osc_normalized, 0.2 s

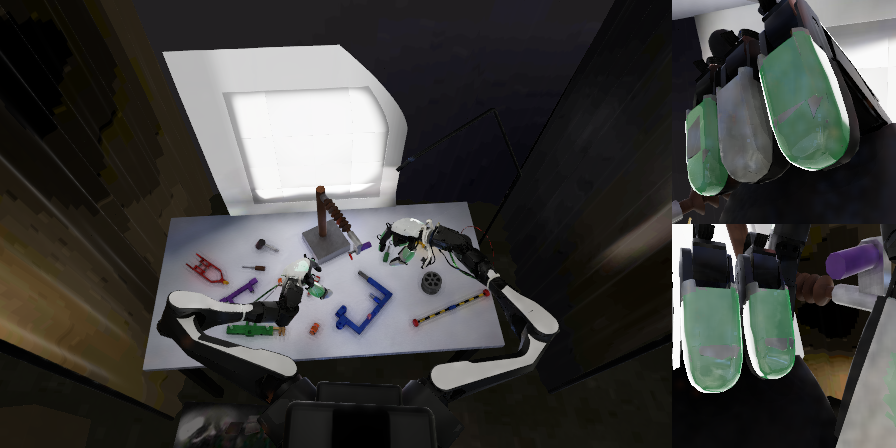R 425 -104 225, -48 81 -35, -86 -51 0, 42, tips 44 109 75, 49 42 81, 24 79 11, 36 79 -5, 51 78 -21. L 361 105 154, 25 -81 -53, 92 38 -14, 82, tips 17 -128 69, 18 -20 74, 16 -78 7, 32 -76 -5, 50 -74 -17. Camera -192 45 1306, 56 2 -83, 3 -100 0

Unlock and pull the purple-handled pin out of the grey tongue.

[-0.001, 0.003, 0.008, -0.004, 0.003, 0.003, 0.18, 0.000, 0.000, 0.000, 0.000, 0.000, 0.000, 0.000, 0.000, 0.000, 0.000, 0.000, 0.000, 0.000, 0.000, 0.000, -0.005, -0.069, 0.057, -0.180, 0.052, 0.139, -0.48, 0.003, 0.014, 0.001, 0.003, -0.014, 0.000, 0.000, 0.000, 0.000, 0.000, 0.000, 0.000, 0.000, 0.000, 0.000]
